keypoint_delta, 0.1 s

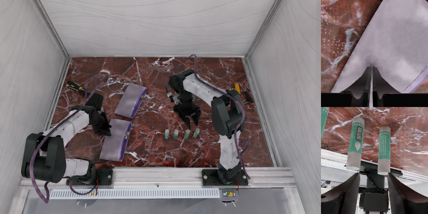R 157 845 399, 14 94 -30, 84 5 54, 36. L -246 904 379, 11 97 22, 91 -19 36, 0. Camera 941, 1 86 50, 100 -1 0

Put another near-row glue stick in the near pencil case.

R510504496516493485519488482 L499513493498502492498502492
